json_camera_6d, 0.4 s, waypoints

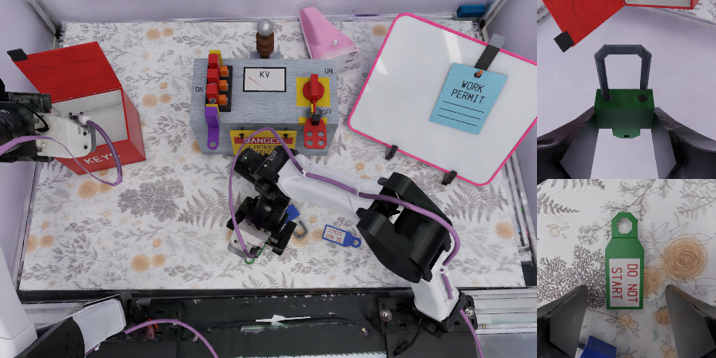R -18 127 875, -31 77 56, -89 -45 12, 71. L -408 -92 619, -16 -26 95, -6 97 25, 42. Camera 893, 0 -31 -95
{"right": {"position": [-0.018, 0.127, 0.875], "rotation": [-0.345, 0.463, -0.816, -0.887, -0.446, 0.122], "gripper": 0.071}, "left": {"position": [-0.408, -0.092, 0.619], "rotation": [0.985, 0.017, 0.171, -0.060, 0.965, 0.254], "gripper": 0.042}}

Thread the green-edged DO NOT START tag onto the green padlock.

{"right": {"position": [-0.017, 0.128, 0.878], "rotation": [-0.357, 0.455, -0.816, -0.884, -0.448, 0.136], "gripper": 0.068}, "left": {"position": [-0.408, -0.092, 0.619], "rotation": [0.985, 0.018, 0.170, -0.061, 0.965, 0.254], "gripper": 0.030}}
